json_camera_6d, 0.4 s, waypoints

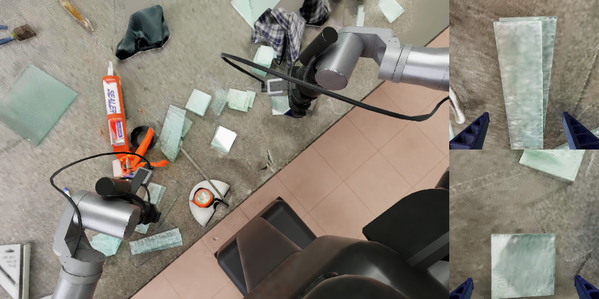R 190 -155 805, -26 15 95, -7 -99 14, 83. L -238 174 755, 0 14 99, 94 33 -5, 64. Camera 822, 0 -14 -99
{"right": {"position": [0.190, -0.155, 0.805], "rotation": [-0.964, 0.032, -0.265, -0.071, -0.988, 0.136], "gripper": 0.083}, "left": {"position": [-0.238, 0.174, 0.755], "rotation": [0.331, -0.934, 0.135, 0.944, 0.327, -0.046], "gripper": 0.064}}

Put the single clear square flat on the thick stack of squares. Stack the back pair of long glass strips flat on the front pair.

{"right": {"position": [0.192, -0.148, 0.838], "rotation": [-0.965, 0.004, -0.262, -0.044, -0.989, 0.144], "gripper": 0.084}, "left": {"position": [-0.238, 0.180, 0.790], "rotation": [0.322, -0.936, 0.139, 0.947, 0.319, -0.047], "gripper": 0.064}}
